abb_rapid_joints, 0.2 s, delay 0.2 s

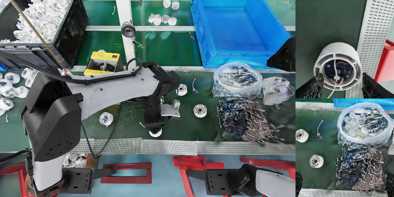R joints -13 77 100 -84 -7 -12, 277 -348 319, 48 2 -88, 2 -100 -1, 94. L joints -52 126 98 -73 20 33, 186 -21 48, -39 -7 -92, -91 -10 39, 45. Camera 52 -2 565, 45 1 -89, 1 -100 -1
T_ROB_R: MoveAbsJ [-12.7,77.2,99.7,-84.4,-6.8,-12.1], vmax, fine, tool0;
T_ROB_R: g_MoveTo 94.0;
T_ROB_L: MoveAbsJ [-51.6,126.3,98.1,-72.7,20.5,33.0], vmax, fine, tool0;
T_ROB_L: g_MoveTo 45.0;

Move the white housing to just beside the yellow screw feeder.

T_ROB_L: MoveAbsJ [-48.9,109.5,77.1,-52.3,24.1,20.2], vmax, fine, tool0;
T_ROB_L: g_MoveTo 59.9;
